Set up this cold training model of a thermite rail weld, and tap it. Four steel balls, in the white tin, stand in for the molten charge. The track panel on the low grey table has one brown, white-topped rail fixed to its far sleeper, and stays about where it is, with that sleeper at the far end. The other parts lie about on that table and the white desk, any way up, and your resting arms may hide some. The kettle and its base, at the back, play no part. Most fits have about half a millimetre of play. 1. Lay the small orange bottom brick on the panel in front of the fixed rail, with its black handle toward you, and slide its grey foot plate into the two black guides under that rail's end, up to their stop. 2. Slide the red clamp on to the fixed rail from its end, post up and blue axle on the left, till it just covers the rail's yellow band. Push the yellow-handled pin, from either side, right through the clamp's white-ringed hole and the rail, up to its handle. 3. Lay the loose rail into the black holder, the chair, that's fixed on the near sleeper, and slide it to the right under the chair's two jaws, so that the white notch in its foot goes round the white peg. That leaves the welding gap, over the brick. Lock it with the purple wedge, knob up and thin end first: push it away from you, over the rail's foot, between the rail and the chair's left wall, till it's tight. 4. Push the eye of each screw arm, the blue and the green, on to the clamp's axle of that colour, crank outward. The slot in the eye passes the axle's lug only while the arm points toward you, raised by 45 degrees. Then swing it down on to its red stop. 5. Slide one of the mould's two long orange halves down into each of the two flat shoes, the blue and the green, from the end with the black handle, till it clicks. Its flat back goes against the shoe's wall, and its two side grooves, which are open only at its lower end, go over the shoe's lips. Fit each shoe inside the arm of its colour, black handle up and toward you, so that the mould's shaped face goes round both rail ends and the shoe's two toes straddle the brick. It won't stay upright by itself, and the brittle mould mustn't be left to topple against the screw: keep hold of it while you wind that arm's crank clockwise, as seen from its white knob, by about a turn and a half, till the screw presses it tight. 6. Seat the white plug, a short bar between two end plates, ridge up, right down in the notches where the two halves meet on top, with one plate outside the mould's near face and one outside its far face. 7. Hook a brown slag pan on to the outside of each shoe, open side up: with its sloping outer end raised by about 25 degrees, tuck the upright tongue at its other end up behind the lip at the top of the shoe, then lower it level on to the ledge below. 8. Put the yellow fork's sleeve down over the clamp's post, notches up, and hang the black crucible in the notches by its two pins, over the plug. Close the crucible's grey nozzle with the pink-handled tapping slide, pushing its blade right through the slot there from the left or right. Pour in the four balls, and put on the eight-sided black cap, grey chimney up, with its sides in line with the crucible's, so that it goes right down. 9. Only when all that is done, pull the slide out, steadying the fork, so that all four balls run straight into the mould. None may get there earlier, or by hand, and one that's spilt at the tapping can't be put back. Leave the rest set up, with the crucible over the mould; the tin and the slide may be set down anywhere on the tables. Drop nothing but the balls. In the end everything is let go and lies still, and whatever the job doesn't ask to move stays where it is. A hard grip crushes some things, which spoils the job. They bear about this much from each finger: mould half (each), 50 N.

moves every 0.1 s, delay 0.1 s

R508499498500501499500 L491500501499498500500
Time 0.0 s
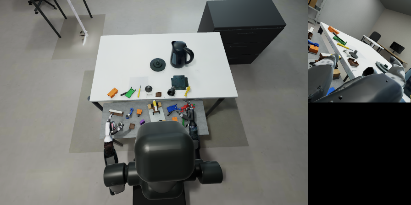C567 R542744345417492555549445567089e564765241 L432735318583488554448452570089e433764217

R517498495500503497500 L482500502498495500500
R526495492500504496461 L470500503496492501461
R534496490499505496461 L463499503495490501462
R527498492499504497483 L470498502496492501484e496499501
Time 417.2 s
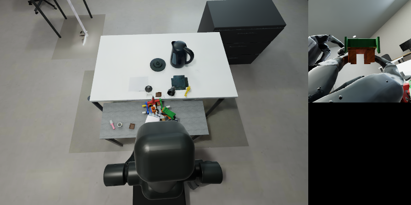C567 R519738327444446563547542578039e557764225 L504728328531538587536411526013e449768239

R506504502 L500496498
R506504502 L500497498
R506504502 L500497498
R505504502 L500497498
R505504502 L500497498
R506504502 L500497498
R506504502 L500497498
R505504502 L500497498
R506504502 L500497498
R506504502 L500497498
R505504502 L500498499
R506504502 L500500500500500500493
R505504502 L500500499500500500533
R505504502 L500499499500500500533
R504504501 L500499499500500500520
R488503498499495499490 L509501495500503501505
R488501498500495500490 L510501494497509499500
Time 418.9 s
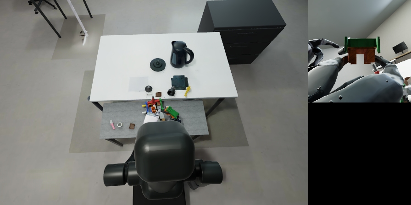C567 R525739328448447567552543574039e558764225 L501727329528537589535410527033e449768239

R494501499 L510501493495515496500
R496501500 L507500494495516496500e484499511
R498500500 L505499496495515497500e484498512
L505500495495515496500
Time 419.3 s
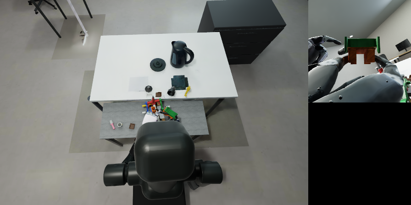C567 R523740328446447565550543576039e558764225 L502727328544541580532410528033e444768241

L505501496495515496500
L506501495495515497500
L506500495496515497500
L505500496498510499500
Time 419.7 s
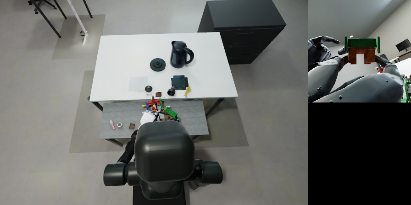C567 R522740328446447565549543576039e558764225 L502726327561542567529409529033e438767245

L504502498500504501500
L506501496
L506502496500503500500
L506501496500503500500e496499503
L506502496500503501500
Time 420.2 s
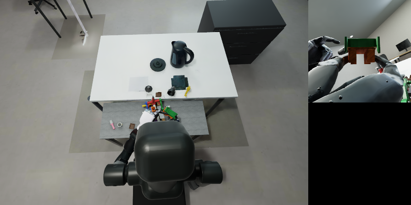C567 R522740328446447565549543576039e558764225 L502727327564542565530409529033e435766247

L505501496
L503500498
L502500499
hold
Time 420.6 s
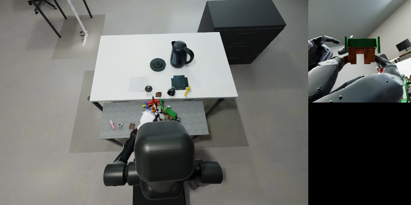C567 R522740328446447565549543576039e558764225 L503727327564542564531409529033e435766247

hold
hold
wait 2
L503501500500501499500
L506501501
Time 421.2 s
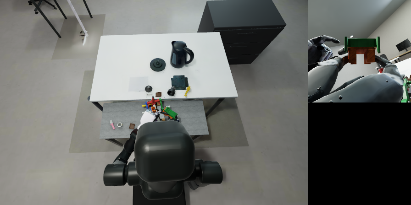C567 R522740328446447565549543576039e558764225 L503727326565542563531409528033e434766248

L507502502499501499500
L506502502
L506501502500501499500e499499507
L506501503500502499500e498498508
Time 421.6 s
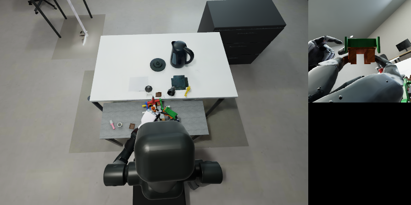C567 R522740328446447565549543576039e558764225 L505728327566543562531410529034e435766249

L507502503
L505503504499501500500
L506502503
L506502503
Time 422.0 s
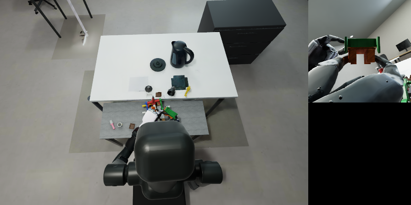C567 R522740328446447565549543576039e558764225 L507729328567543561531410529034e435766251

L505501501
L503499500
L501498499500501499463e497499503
L501498499500501499463e497499503
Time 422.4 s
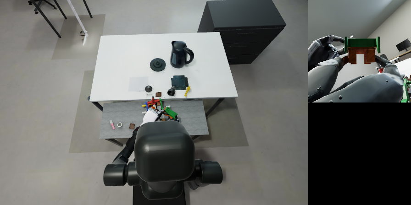C567 R522740328446447565549543576039e558764225 L508730329568543560531410530024e436766251

L501498500500500499489
L500499500500500499494
L499500500500500500494
L499500500500499500493
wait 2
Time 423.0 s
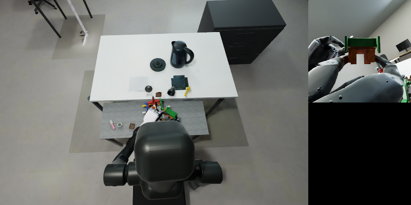C567 R522739328446447565549543576039e558764225 L508729329568543560531410529013e435766252

hold
hold
R500500500500500500528
R501500499500500500528
R501500499500500500522
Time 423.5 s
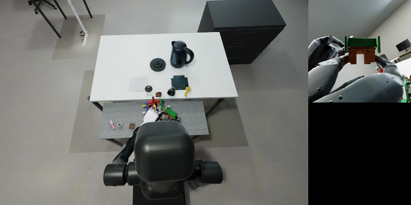C567 R522739328446447565549543576046e558764225 L508729329568543560531410530013e435766252

R502501500500500500506
R503503498
R505505496
R508507493
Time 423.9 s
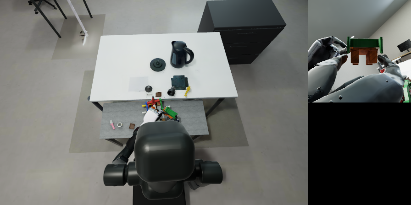C567 R522739327445446564548542577055e559764224 L508730329568543560531410530013e435766252

R509509492
R508508494
R507508495
R507507495e497497489
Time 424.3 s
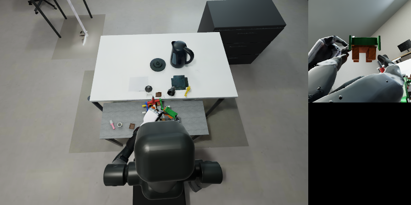C567 R524740325445446564548542577055e560763221 L508730329568543560531410530013e435766252

R507508494e496497488
R508509495
R506508495
R506507495
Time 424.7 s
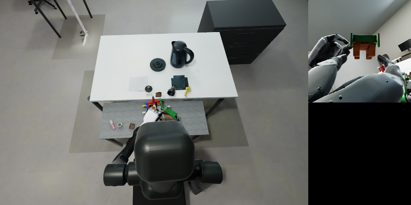C567 R525742323445446563548542577055e561762218 L508730329568543560530410530013e435766252

R506505497
R505504499
R503502500
R503502500e496499498
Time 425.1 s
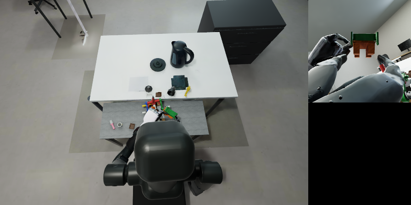C567 R526743322445446564548542577055e561762217 L508729329568543560530410530013e435766252

R503502500
R502502500
hold
hold
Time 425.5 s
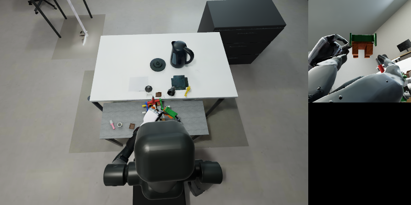C567 R527744322445446564548542577055e561762216 L508730329568543560531410530013e435766252

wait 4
R500502503502500493500
R499505506503499486500
R499506508504498482500
R500505509505498481500
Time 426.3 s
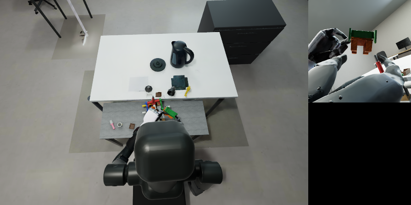C567 R527745323439451563553535577055e561762217 L508730329568543560531410530013e435766252

R501505509505498482500
R501505509505498482500
R502505510505498482481
R502505510506498482481e511501513
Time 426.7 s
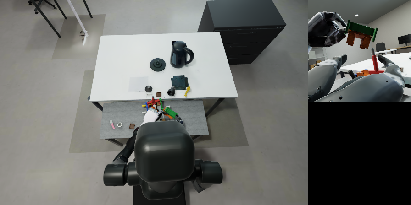C567 R526748326428463559557516580054e566763222 L508730329568543560531410530013e435766252

R502504511506498481491e510501513
R503504511505499482500
R503504511505499482500
R502505511506499482500
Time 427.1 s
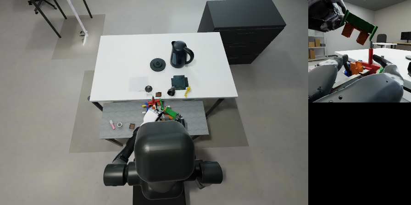C567 R526750329419478555557495582042e570763226 L508730329568543560531410530013e435766252

R502505511505498482500 L499503503503499507493
R502505511505498482500 L497507505507497513493
R503505511505498481500 L497507506508497516493
R503506511505498481500 L498506506508497517493
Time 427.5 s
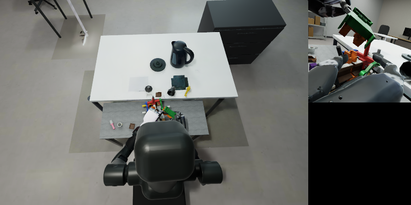C567 R527753333416494553553475581042e575763232 L507732330560547564540412527013e434765253

R502506511505498481500 L500505505508497517493
R502506511505498482500 L502505505508498517493
R502506512505498482500 L504504504508498517493
R502506512505499482500 L504504505508498517493
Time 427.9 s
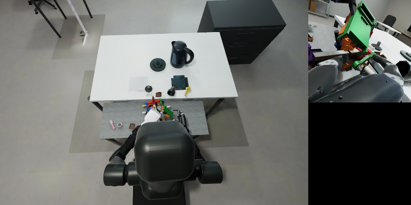C567 R527756336415512552543457580042e580762237 L507735332544554572559422522013e430763258

R502505512505499481500 L504504505507498516493
R502504511505498482500 L504504505507498517493
R503503511505498482500 L504503505508498517493e494491522
R503504511505498481500 L504502505509498517493e493489524
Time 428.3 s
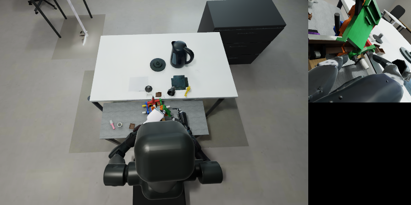C567 R527759340420529552529443577042e584761243 L508738334528557578576437519013e429761263

R502503511505498482500 L503501506509497517493
R502503511505498482500 L502500507509497516493
R503503511505498482500 L503501506509497516493
R503502511506498482500 L503502506509497516493
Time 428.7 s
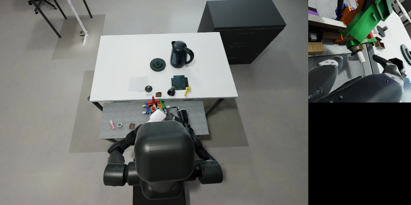C567 R527761343427542553515433573042e587759247 L509740337512554584586453518013e428759269

R503502512505498481500 L504503505508497516493e496485527
R503503512505498481500e504496513 L504503505508498516493e495482530
R504502512505498482500e503497511 L504503505510498517493
R505504511504498483500 L502504507509497518493
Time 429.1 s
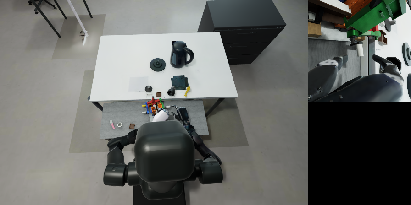C567 R528764347440557556492427568042e590757253 L510742338495544589595474518013e427754278

R503500507503499490500 L503507506508497518493e503483527
R503498505502500496500 L504505507508497517493e504480530
Re494503498 L504505506507498513493
Re493504496 L502506506506499509493
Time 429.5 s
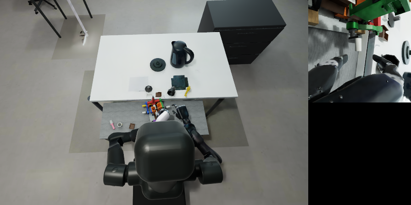C567 R529765350446562557483426565042e591757255 L510746340481533592598495522013e428749286

L500508504504499507493e499488514
R498500499 L501509502501499504493e498487514
L501506502
L499506503
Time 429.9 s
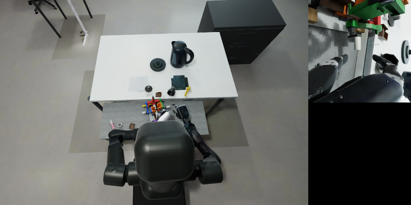C567 R529764350447562558483425564042e590757255 L511749341478529593597502522013e429746290

L498507503
Re493504496 L498505502e497494505
Re494503496 L499503502e497494506
L498501503
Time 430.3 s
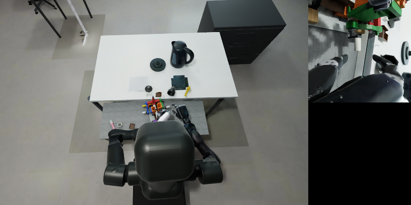C567 R529764350447562558482425564042e589758255 L511751341478529593597502523013e428746291

L498499503
L498499503
L499499503
L499499502
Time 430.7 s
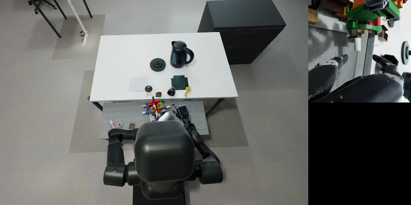C567 R529764350447562558483425564042e588758254 L511751341478529593597502522013e428745292

hold
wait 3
L498503502
L497506503
L496508503
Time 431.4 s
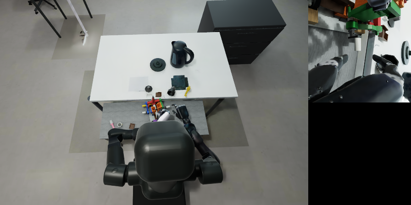C567 R529764350447562558483425564042e588758254 L510751342477528593597502524013e428745292

L497508502
L498508501
L499508501
L501507499
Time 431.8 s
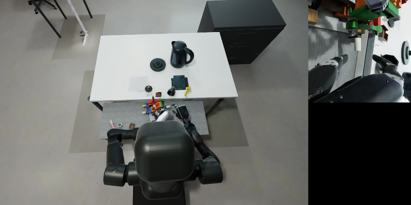C567 R529764350447562558483425564042e588758254 L509753344476528593597502524013e426745291

L503506498
L503505497
L502505498
L502505498
